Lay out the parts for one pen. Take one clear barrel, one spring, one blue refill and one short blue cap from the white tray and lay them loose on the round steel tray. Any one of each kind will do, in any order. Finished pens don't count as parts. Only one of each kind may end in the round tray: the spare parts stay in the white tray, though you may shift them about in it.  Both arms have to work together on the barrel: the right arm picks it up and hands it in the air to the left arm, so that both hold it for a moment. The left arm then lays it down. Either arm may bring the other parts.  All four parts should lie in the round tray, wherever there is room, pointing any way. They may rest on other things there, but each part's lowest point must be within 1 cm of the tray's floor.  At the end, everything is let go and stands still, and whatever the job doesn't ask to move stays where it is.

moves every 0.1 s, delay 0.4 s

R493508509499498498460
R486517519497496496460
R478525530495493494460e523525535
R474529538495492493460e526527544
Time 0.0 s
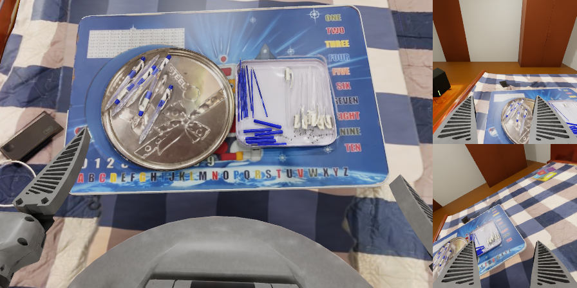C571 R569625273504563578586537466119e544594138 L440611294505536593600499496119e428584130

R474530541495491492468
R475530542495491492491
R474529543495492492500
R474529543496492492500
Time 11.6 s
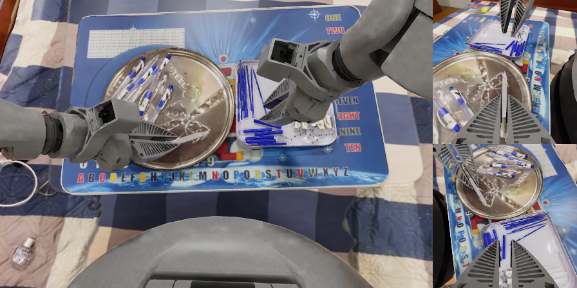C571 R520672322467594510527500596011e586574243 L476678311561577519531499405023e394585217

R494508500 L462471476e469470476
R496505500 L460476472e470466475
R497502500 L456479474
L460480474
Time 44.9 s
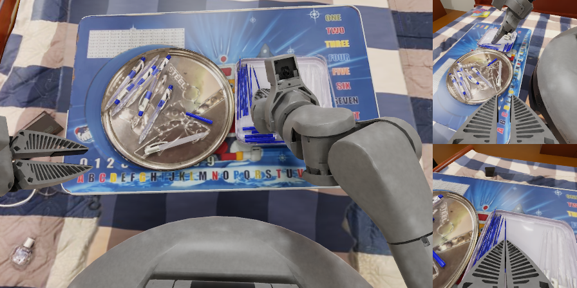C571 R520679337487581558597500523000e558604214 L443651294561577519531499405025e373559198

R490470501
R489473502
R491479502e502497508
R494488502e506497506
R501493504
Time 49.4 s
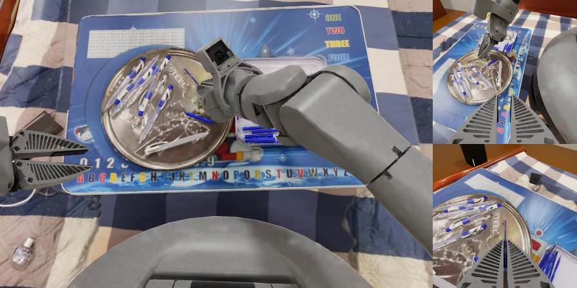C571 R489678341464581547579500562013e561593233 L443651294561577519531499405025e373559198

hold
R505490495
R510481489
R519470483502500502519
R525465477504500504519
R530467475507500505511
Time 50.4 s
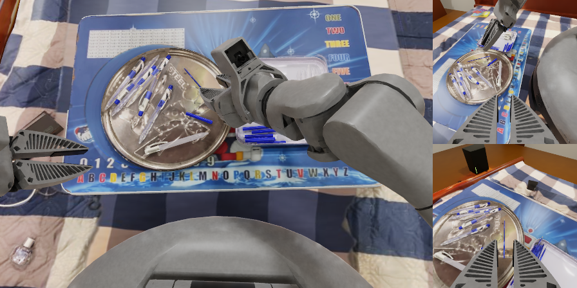C571 R497662333459575552578500562033e576595223 L443651294561577519531499405025e373559198

R511490490502500503500
R505495495
R501498498
R499498500
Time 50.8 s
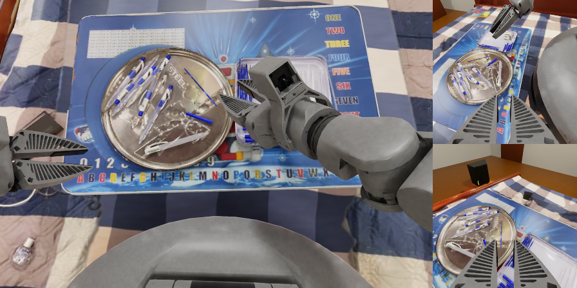C571 R505654326455568558579500562034e589596211 L443651294561577519531499405025e373559198

R500497500
R500497500
R500498501
hold
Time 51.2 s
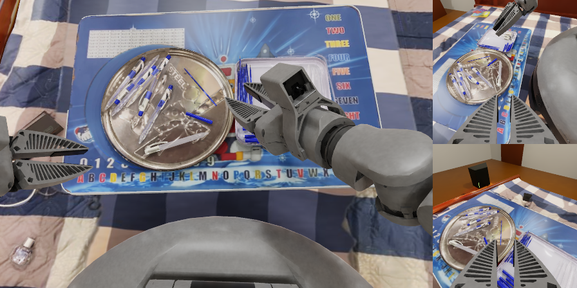C571 R507653324454567558579500562034e592595208 L443651294561577519531499405025e373559198

hold
hold
hold
hold
hold
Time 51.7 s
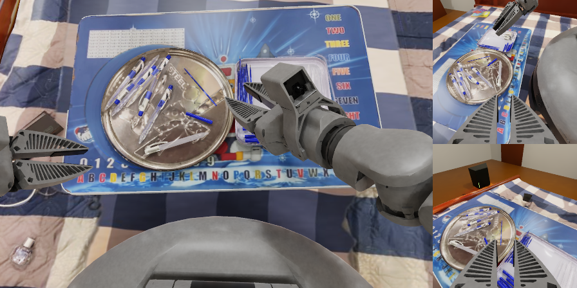C571 R507653325454567558579500562034e592595208 L443651294561577519531499405025e373559198

hold
hold
hold
hold
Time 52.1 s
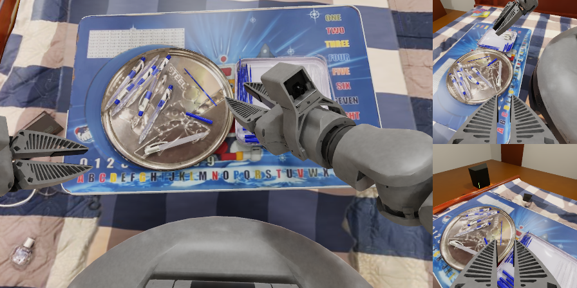C571 R507653325454567558579500562034e592595208 L443651294561577519531499405025e373559198

hold
hold
hold
hold
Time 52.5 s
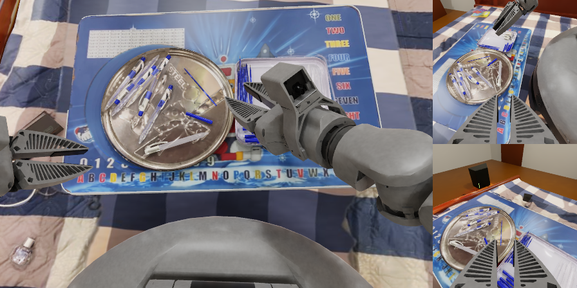C571 R507653325454567558579500562034e592595208 L443651294561577519531499405025e373559198

done
